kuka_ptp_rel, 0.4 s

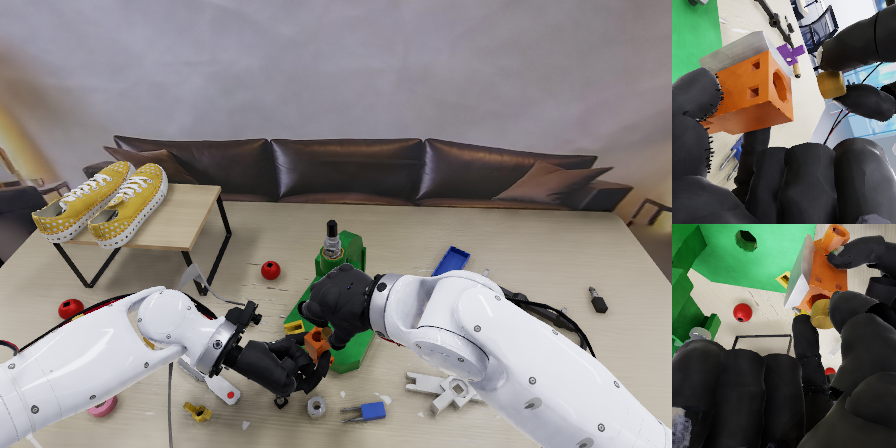R joints -71 -54 47 -116 -59 -12 34, 379 6 171, -16 30 -94, -89 -46 1, 15, tips -37 -136 193, -18 -152 191, -42 -128 96, -29 -131 86, -8 -124 83. L joints 56 -48 -26 -82 156 25 65, 387 24 107, 64 -59 -49, -68 -74 0, 29, tips -16 133 201, -10 166 186, -28 134 93, -16 135 89, 2 128 78. Camera 83 -17 686, 72 1 -69, 1 -100 -1

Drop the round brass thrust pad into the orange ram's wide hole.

R: PTP_REL {A1 2.75, A2 -1.91, A3 -1.16, A4 3.73, A5 0.62, A6 -3.85, A7 -1.17}
R: GRIP(0.0)
L: GRIP(0.3)
